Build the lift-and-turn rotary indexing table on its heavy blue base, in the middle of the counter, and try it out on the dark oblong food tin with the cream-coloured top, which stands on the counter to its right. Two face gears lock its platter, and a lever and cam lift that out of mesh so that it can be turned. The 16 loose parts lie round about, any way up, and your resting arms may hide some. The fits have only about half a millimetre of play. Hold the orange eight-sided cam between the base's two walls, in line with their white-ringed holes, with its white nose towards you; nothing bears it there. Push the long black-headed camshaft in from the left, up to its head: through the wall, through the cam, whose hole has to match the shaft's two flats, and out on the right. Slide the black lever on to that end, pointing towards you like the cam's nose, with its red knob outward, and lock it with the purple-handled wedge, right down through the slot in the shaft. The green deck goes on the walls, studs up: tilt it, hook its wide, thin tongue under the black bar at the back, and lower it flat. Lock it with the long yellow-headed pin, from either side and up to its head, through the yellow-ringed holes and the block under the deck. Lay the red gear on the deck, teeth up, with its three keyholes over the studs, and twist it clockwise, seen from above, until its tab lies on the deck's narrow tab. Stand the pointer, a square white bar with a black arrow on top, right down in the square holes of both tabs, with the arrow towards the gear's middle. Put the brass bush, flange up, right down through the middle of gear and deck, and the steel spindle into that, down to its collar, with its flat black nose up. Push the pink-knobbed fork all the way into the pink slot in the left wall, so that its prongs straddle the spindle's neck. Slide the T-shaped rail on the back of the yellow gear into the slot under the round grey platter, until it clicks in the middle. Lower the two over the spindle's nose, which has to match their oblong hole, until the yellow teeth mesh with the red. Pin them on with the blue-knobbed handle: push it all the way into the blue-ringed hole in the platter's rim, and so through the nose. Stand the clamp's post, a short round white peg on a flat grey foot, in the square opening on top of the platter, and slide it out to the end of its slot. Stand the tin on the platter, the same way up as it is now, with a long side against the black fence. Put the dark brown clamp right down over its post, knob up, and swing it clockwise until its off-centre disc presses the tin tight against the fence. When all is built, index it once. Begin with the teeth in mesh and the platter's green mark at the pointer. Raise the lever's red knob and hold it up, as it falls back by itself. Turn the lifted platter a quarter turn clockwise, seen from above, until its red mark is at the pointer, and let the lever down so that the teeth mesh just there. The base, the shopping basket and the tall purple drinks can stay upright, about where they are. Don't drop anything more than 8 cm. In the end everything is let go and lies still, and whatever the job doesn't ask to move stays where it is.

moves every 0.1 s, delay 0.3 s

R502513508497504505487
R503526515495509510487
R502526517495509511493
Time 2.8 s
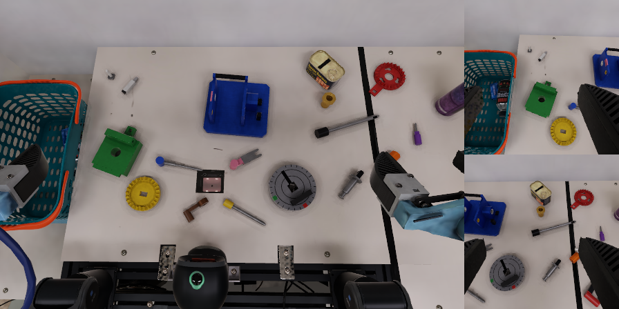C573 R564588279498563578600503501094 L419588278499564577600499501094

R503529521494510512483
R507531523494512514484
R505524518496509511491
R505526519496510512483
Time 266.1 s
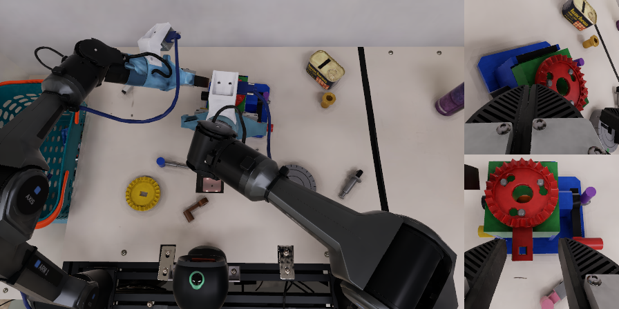C573 R500641320509580560599498488053 L480645339570568522569444454001

R524488494508488506506 L460507503504500512516
R526489493508488506500 L459507504504500513509
R525488493508487507500 L456508505504500514512
R524487493509486507500 L454507505504500514511
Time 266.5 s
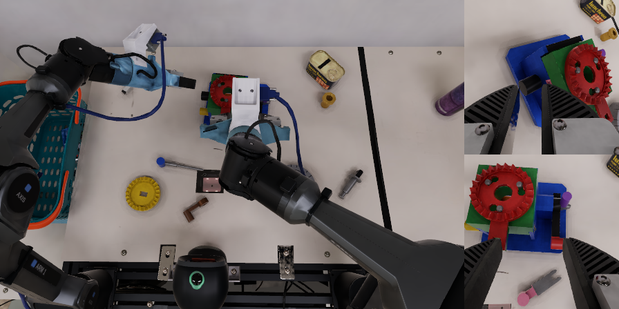C573 R508637316504576564600499495061 L471647340565572524572450452020

R523487493509486507500 L454505506505501514507
R519487494508487507505 L453505507505501515500
R515488495508489506505 L453506507504501516500
R511489495507490507500 L454506506504501515500
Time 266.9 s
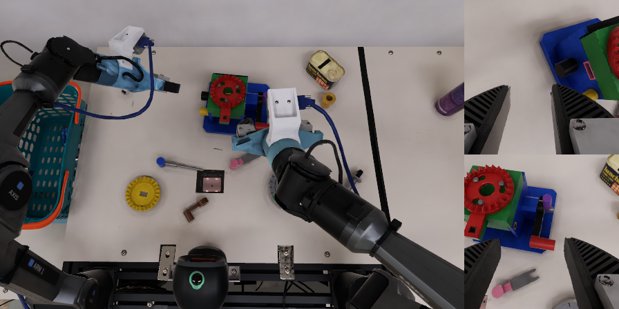C573 R520634313490571570599505509064 L457652341553581525579463451040

R508490497506492506500 L453508506503501515500
R505489498505493506500 L452510505502501515500
R503489499504495506500 L453510506501501515500
R502489500505496505500 L453511506501502516500
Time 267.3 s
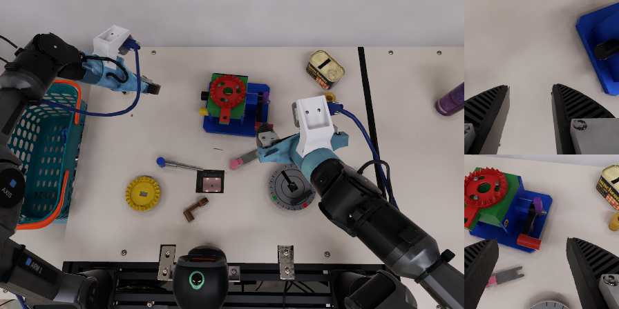C573 R528632311479565573598507521068 L443654343540587527582478448040

R501490501505497504500 L452512506500502516500
R501490502505497504500 L453512504500502515500
R502490503504497504500 L467508502500501510500
R503489503504498505500 L481503500500500506500
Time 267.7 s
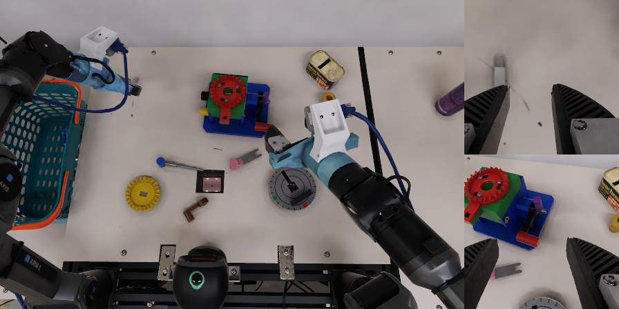C573 R530631309474563573596510526068 L430657345527592527584492446040

R503489503505498505500 L491499501
R504489503505498505500 L495498502
R506489503505498504500 L496498501
R507488503505499504500 L496498501
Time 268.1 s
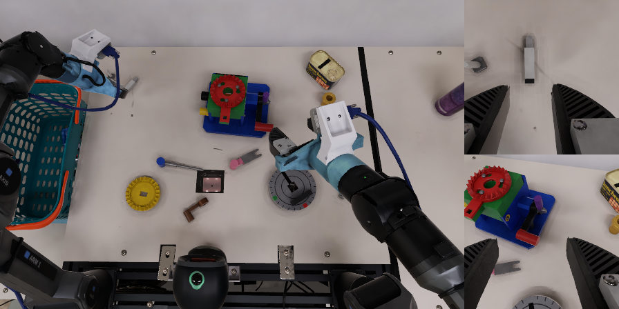C573 R532631309470562572595511530068 L420660346517595526583500445040

R509490502505498504500 L497499501
R510492500504498504500 L497499501
R512492499504496504500 L498499501
R513491498504495505500 L498499501
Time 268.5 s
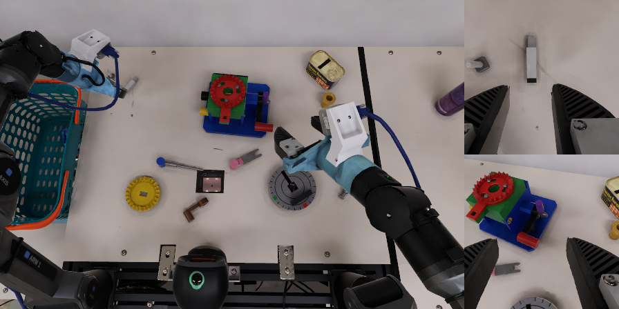C573 R534629308465559573593513534068 L420660346517595526583501445040

R517489497505493506500
R517488497505493506500
R513489498505494506500
R509489497505494505500
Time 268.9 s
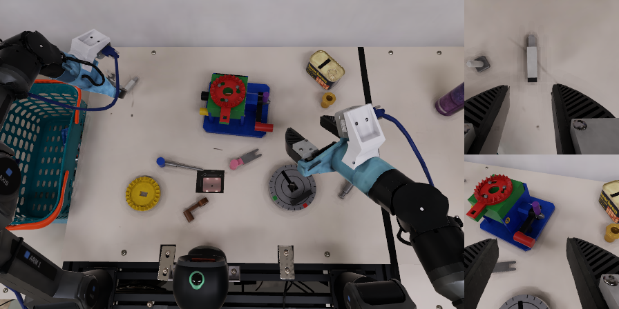C573 R539628308460555573591515539068 L420660346516595526583501444040

R508491498504495505500
R508493499503496505500
R507494500503497505500
R507493500503498504500
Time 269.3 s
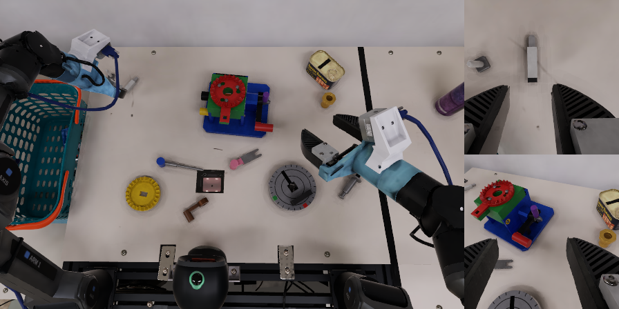C573 R544625306453550573587516546068 L420660346516595526583501444040

R507493500503498504500
R507493500502498504500
R505494501502498504500
R502494503502499503500
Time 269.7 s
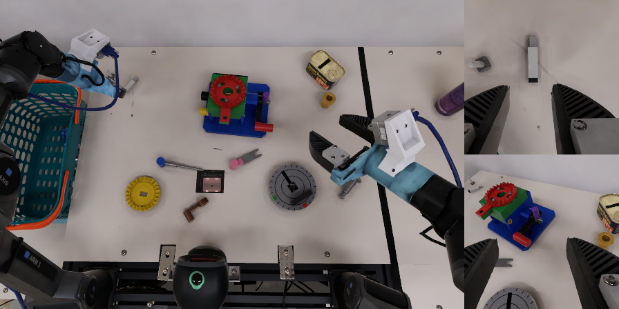C573 R547624305449546572585517550068 L420660346516595527583501445040

R501494504
R501494505
R501494505501501503500
R501494505501501503500
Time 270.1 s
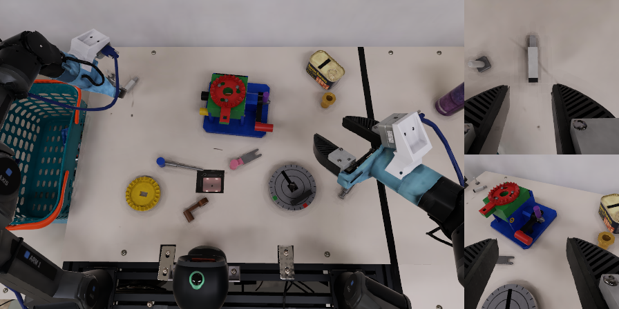C573 R548624304446545571583518552068 L420660346516595527583501445040

R501495504
R501496503
R501498501
hold
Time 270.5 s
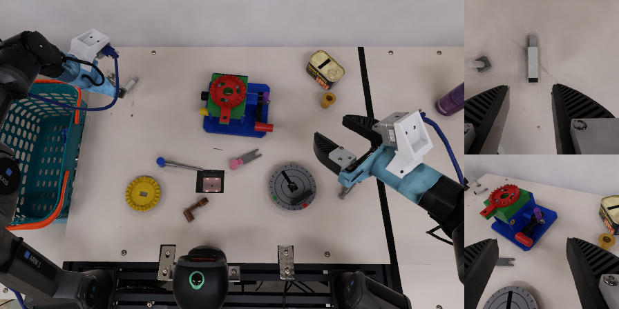C573 R548623305445544571583519552068 L420660346516595527583501445040

hold
hold
L507509502499499498500
L512517503499498497500
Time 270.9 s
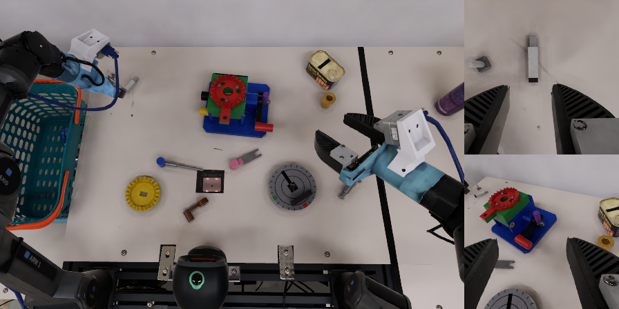C573 R548622306445543572583520552068 L420660346516595527583501445040

L515523504498497497500
L515522501497498497500
L514524499497500497500
L512523499497501498500
L510522499498502499500
L509521499498502499500
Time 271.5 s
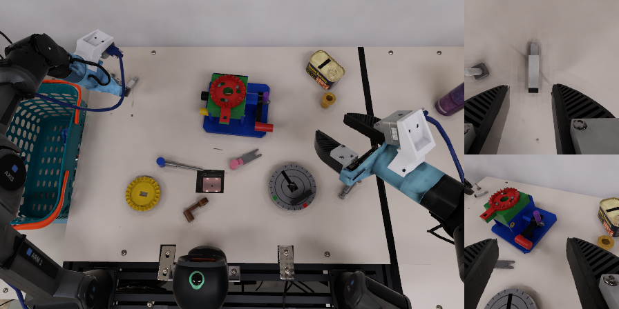C573 R548622306445543572583520552068 L421663348516595528585501447040

L509519498498503499500
L506514498498502499500
L503510498498502500500
L501507499499501501500
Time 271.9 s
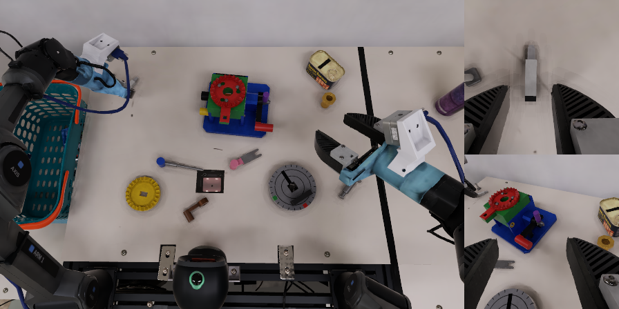C573 R548622306445543572583520552068 L422667349517594528585501447040

L501506500
L501506499
L502506499
L502506499
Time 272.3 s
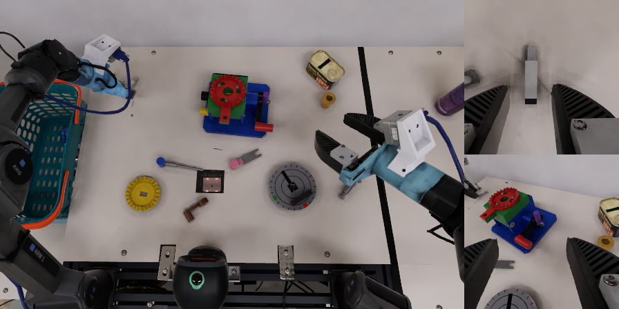C573 R548622306445543572583520552068 L422668350517594528585501447040

L502506499
L502506499
L502506499
L502504499
L502502499
hold
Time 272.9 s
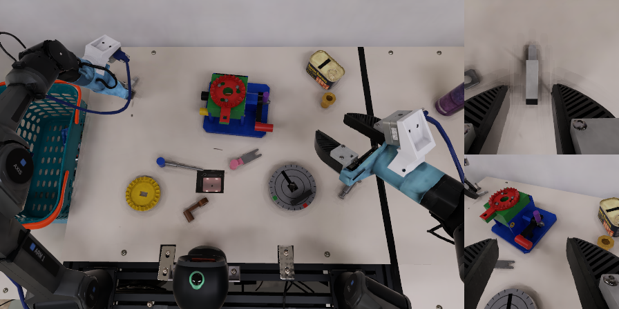C573 R548622306445543572583520552068 L422669350516595528585501447040

hold
hold
L500500500500501500460
L500500500500501500460
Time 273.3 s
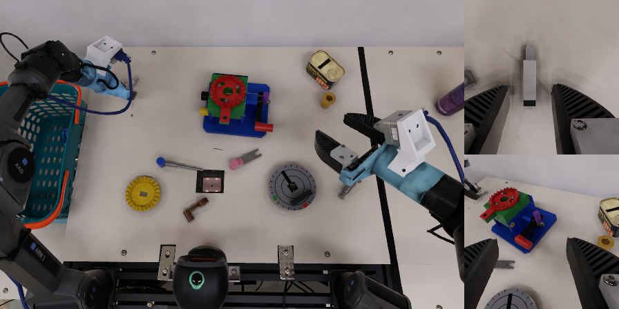C573 R548622306445543572583520552068 L422670350516595528584501446040

L500500499500500500473
L500500499500500500489
L500500500499500499489
L500500499500500500489
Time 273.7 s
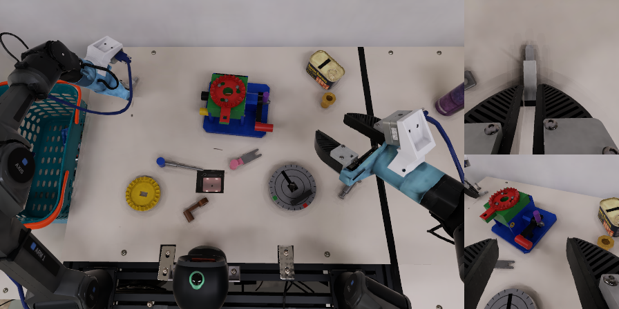C573 R548622306445543572583520552068 L422670350516595528584501446011

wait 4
L504482497501502501490
L508463495503503503490
L511452493506508507490
L513448492509512510490
L514451493510515513490
L515455492510515514490
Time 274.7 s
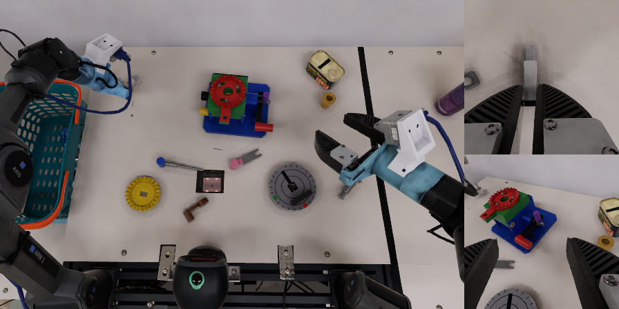C573 R548622306445543572583520552068 L424664349515594529582504443011

L516459491510516515490
L517461489509516516490
L518464489509516516490
L518467490509516516490
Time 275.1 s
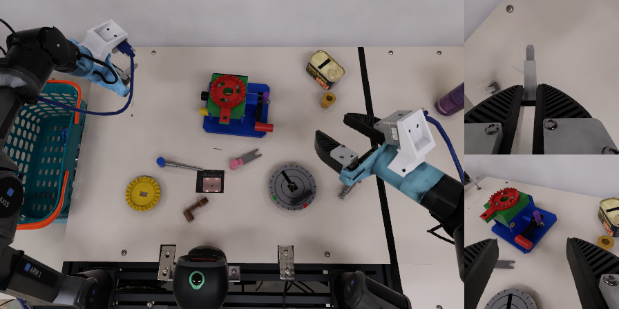C573 R548622306445543572583520552068 L429648348508592538571522433011

L518471490508517517490
L518473490508517517490
L518476490507517517490
L518478490507516517490
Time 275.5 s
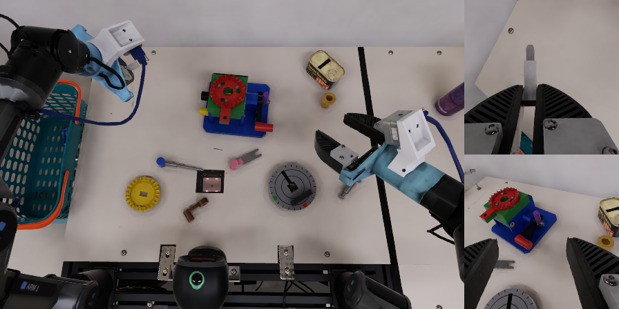C573 R548622306445543572583520552068 L434638346502589545555537425011

L518481490507516517490
L518483489506516517490
L518486490506516517490
L518487490506516517490
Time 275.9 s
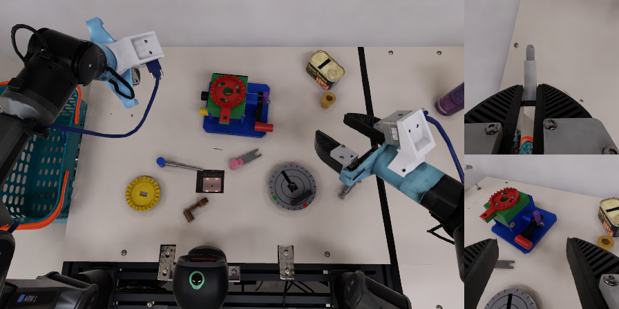C573 R548622306445543572583520552068 L443630342495584553528552420011

L518489490506516518490
L518490491506516518490
L518491491506516518490
L517492491506516518490
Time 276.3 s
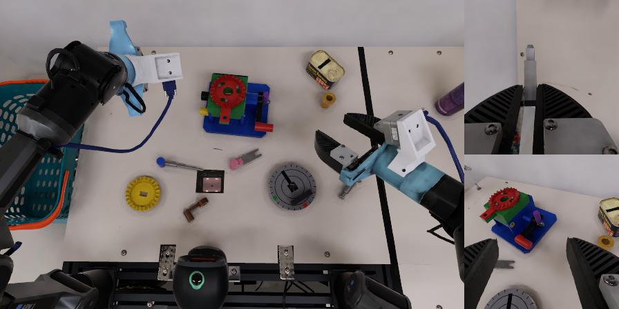C573 R548622306445543572583520552068 L449627340491581559505559420011

L517493491506516518490
L518493491506516517490
L518494491506516517490
L518495492506516517490
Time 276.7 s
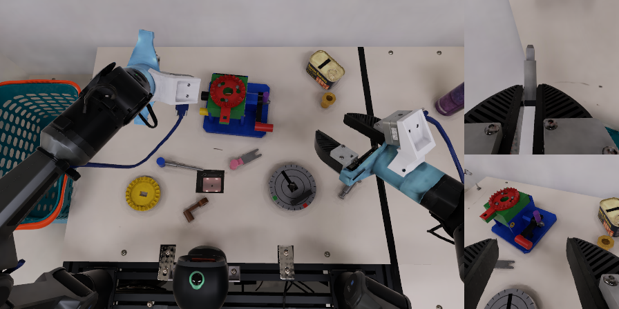C573 R548622306445543572583520552068 L456625336488575565478562424011

L518496492507516518490
L519496492507516518490
L519496492507517517490
L519496493507517517490
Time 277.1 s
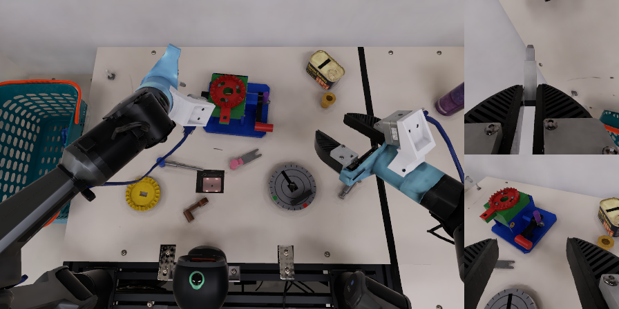C573 R548622306445543572583520552068 L464625332487569571450558435011

L519496493507516517490
L520496493508516517490
L521497492508516517490
L520499492507517518490
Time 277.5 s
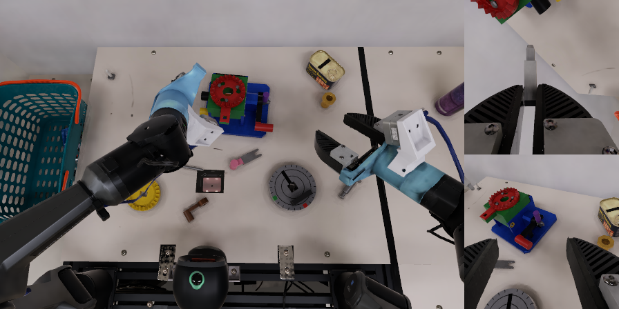C573 R548622306445543572583520552068 L471626329488562577429549450011

L520499493507517518490
L520500493508516518490
L521501492508516518490
L522501492509517518490
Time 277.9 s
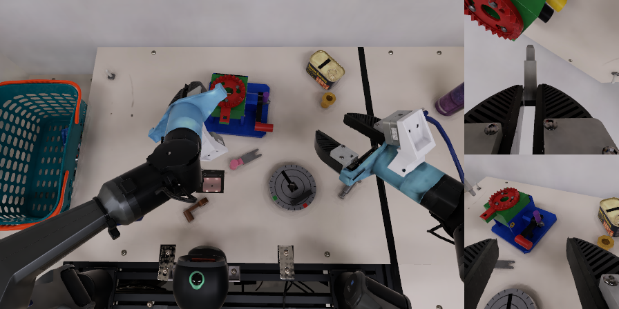C573 R548622306445543572583520552068 L478626326493555583413538467011

L523501492509517518490
L522501493509516517490
L516500495506511512490
L514500496506510510490
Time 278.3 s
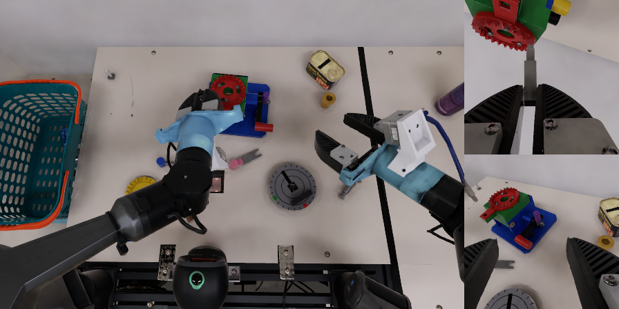C573 R548622306445543572583520552068 L486626322500547588404523488011

L513500496506509510490
L513501496506509510490
L510501497505507508490
L508503498504505506490
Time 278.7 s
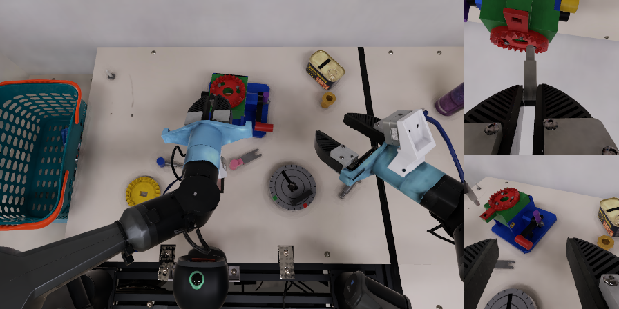C573 R548622306445543572583520552068 L491627319506541591401511502011

L506505499503504505490
L506507499503504505490
L506507499503504504490
L505505499503503503490
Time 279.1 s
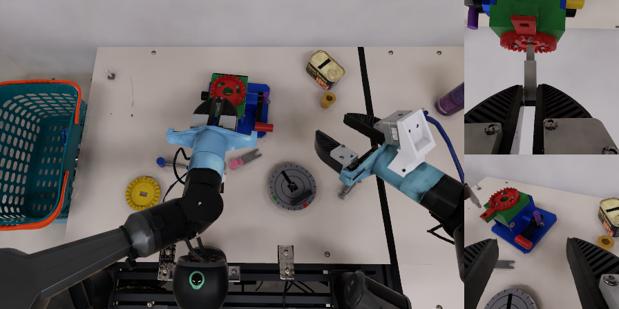C573 R548622306445543572583520552068 L494627318510538592401505509011

L504503500
L502501500
hold
hold
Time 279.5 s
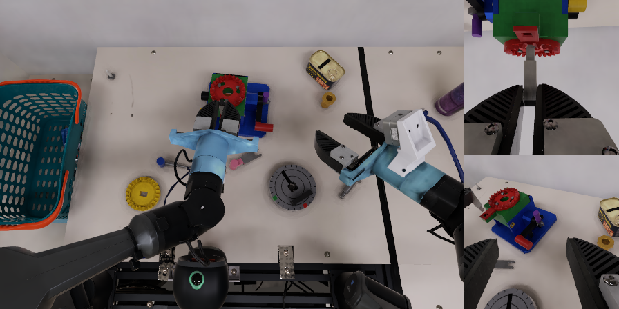C573 R548622306445543572583520552068 L495629317513537592401500514011

hold
hold
hold
hold
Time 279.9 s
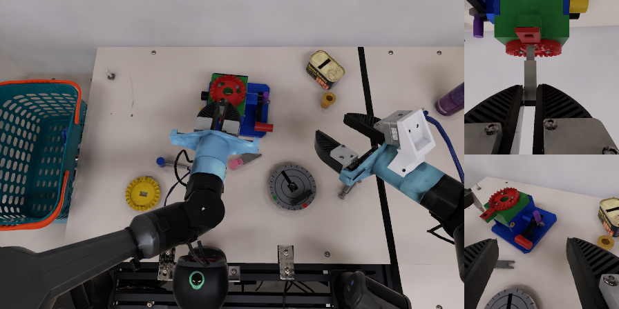C573 R548622306445543572583520552068 L496630317513537592401500514011

hold
hold
L498501501500496500490
L498502502500494499490
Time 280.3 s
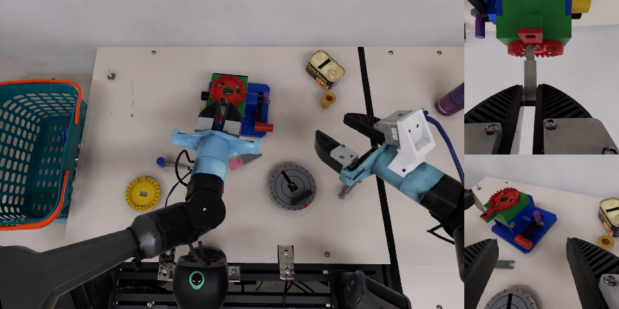C573 R548622306445543572583520552068 L496630317514536592401499515011

L500504501500496499490
L503504500500499499490
L502503500
L499502501501499500490
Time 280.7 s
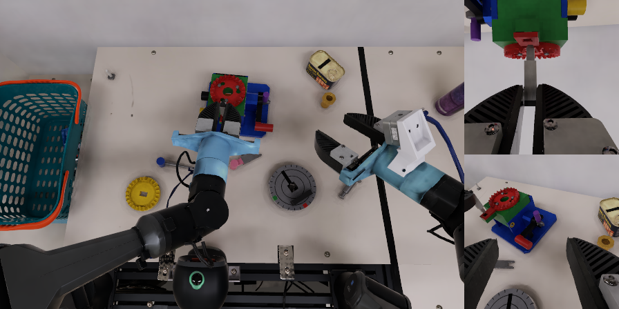C573 R548622306445543572583520552068 L496631317511536593401498512011

L500502501500500500490
L502503500
L502502499
L502502500
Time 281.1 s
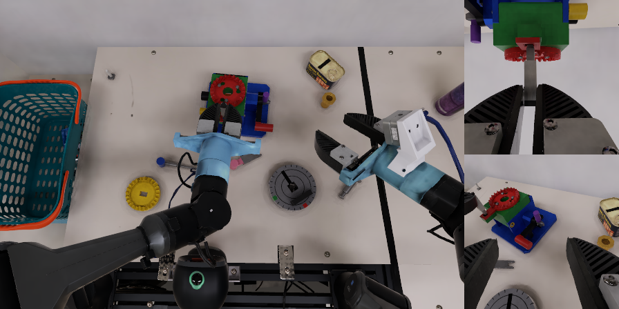C573 R548622306445543572583520552068 L496632317510535593401498511011

hold
hold
hold
L498500501498500498490
